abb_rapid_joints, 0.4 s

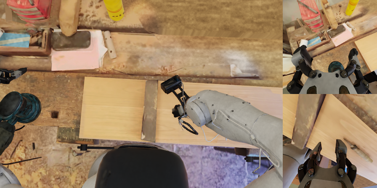R joints -118 68 109 -125 54 8 23, 334 -151 138, 13 21 -97, 55 -83 -11, 46. L joints 77 -49 -123 -106 23 -31 -81, 456 447 277, 75 -31 -59, -40 -92 -2, 120. Camera 199 -11 1194, 17 1 -99, 4 -100 0
T_ROB_R: MoveAbsJ [-118.5,68.3,109.2,-124.7,54.4,7.8,22.8], vmax, fine, tool0;
T_ROB_R: g_MoveTo 46.2;
T_ROB_L: MoveAbsJ [76.8,-49.1,-123.2,-105.9,23.0,-30.7,-81.0], vmax, fine, tool0;
T_ROB_L: g_MoveTo 120.2;

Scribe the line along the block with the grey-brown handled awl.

T_ROB_R: MoveAbsJ [-113.6,57.3,96.2,-124.7,28.4,-8.5,20.0], vmax, fine, tool0;
T_ROB_R: g_MoveTo 45.7;
